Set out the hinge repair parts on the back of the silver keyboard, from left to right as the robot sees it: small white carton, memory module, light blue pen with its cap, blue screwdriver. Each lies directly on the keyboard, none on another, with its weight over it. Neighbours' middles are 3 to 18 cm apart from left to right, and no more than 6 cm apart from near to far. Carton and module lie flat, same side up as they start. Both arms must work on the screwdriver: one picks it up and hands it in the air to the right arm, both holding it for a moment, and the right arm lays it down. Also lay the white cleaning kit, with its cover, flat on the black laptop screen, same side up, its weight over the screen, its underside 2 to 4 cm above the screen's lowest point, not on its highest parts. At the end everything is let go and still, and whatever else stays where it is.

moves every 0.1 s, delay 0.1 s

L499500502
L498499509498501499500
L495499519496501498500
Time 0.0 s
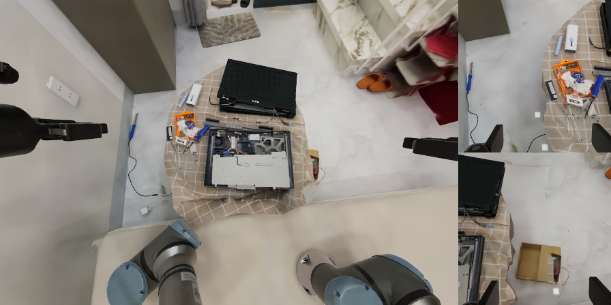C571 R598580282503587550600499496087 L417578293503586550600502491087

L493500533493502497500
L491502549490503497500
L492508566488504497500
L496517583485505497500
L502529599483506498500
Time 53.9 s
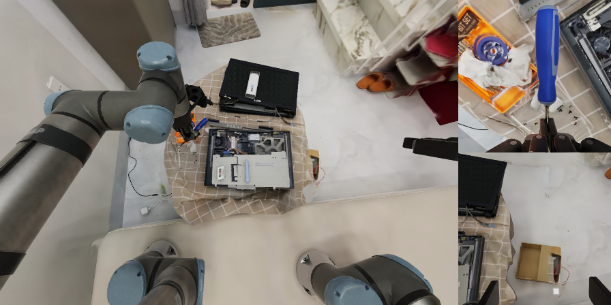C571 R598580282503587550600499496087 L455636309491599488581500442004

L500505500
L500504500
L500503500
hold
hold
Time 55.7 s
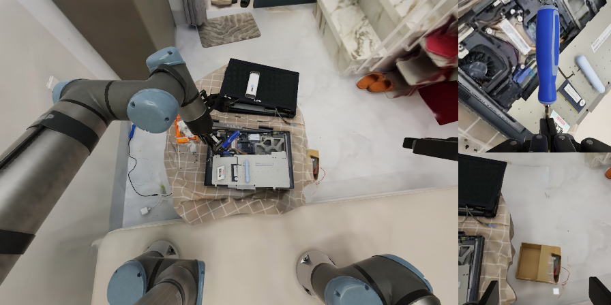C571 R598580282503587550600499496087 L486633294531587462565451441004

L544476484491499481496
L526485491495499489496
L514492496497500494496
L507496498499500497496
L504498499
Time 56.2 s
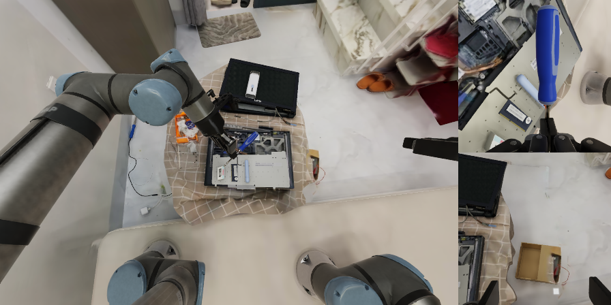C571 R598580282503587550600499496087 L500626289547575454553434448004

L502499500
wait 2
R498501502
R491504508501502503500
R480510517501504507500
R466517527502507511500
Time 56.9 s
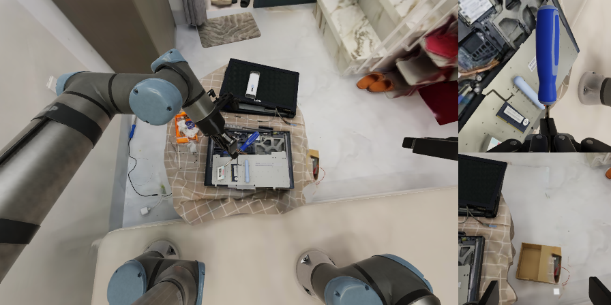C571 R597580283503586550600499496087 L500626288548574453553433448004

R450524536502509516500
R436530542503511521500
R422537545502513525500
R411542544501515528500
R401547540499516531500
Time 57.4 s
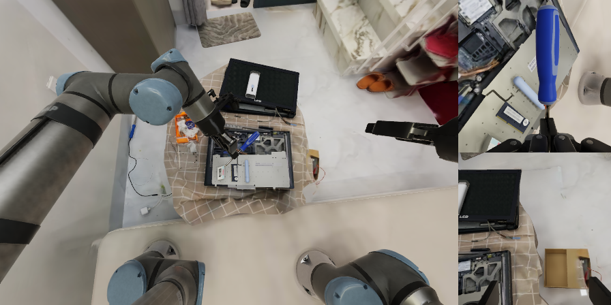C571 R580588295491584553597520485087 L500626289548575454553433447004

R395550534497516533500
R391552526495516534500
R391553517493516534500
R393552507491515533500
R399550499489514532500
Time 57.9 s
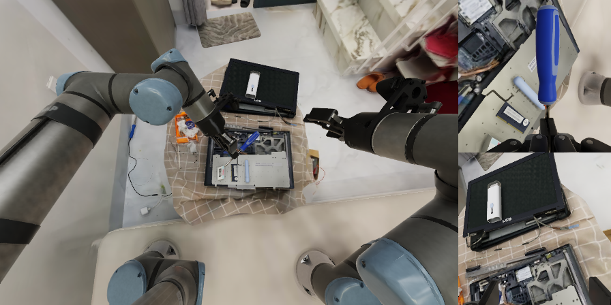C571 R551602304474580553583547470087 L500626289548575454553433447004

R407547492488513530500
R418542487488511527500
R430536484489509523500
R444529484490507518500
R460521487492505513500
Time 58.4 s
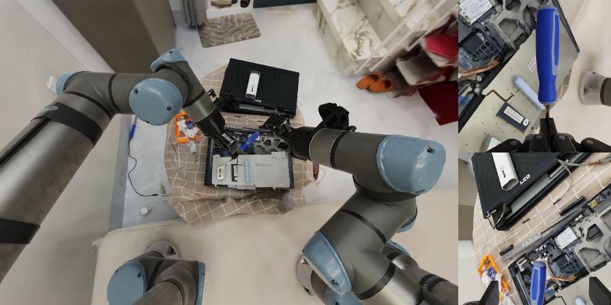C571 R524615302457576549561565454087 L500626289548575454553433447004

R474514490495503508500
R485509494497502505500
R492505496498501502500
R496503498
R498502499
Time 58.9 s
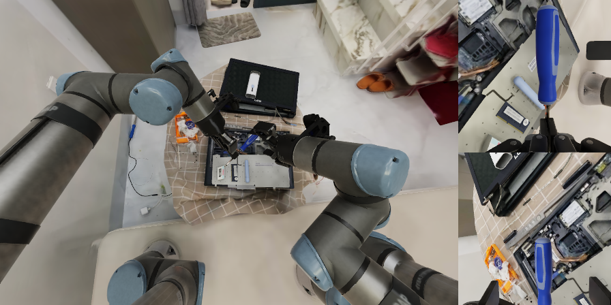C571 R516619300452574547553567449087 L500626289548575454553433447004

hold
hold
hold
hold
hold
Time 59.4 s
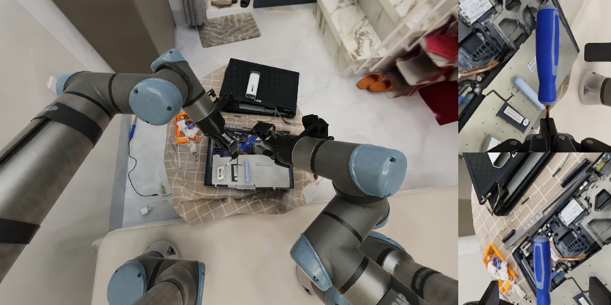C571 R516620299452575546553567448087 L500626289548575454553433447004

R498502502501500500460
R497504503501499500460
R497505504501499500460
R497507504
R497508504501499499463
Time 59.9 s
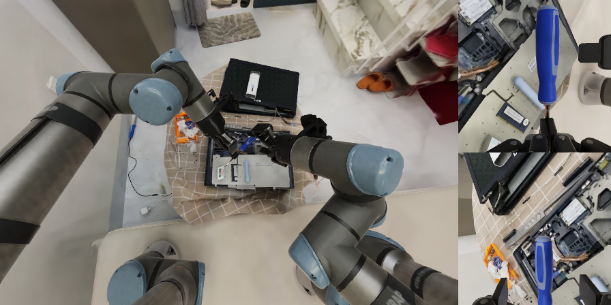C571 R515620300452574546554567449057 L500626289548575454553433447004

R497509504501499499479
R497507503501499499489
R497507503501499499489
R498506503
R498506503
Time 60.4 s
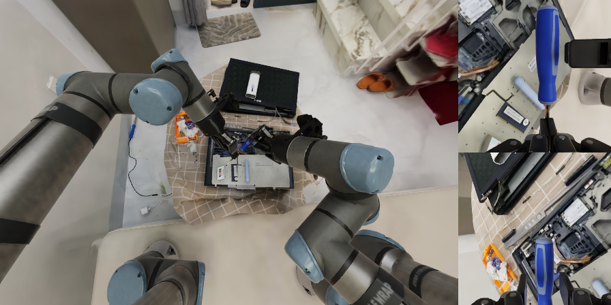C571 R514622301452574546555567450036 L500626289548575454553433447004

R498506503
R498506503
R498506503
R499505503
R499505503
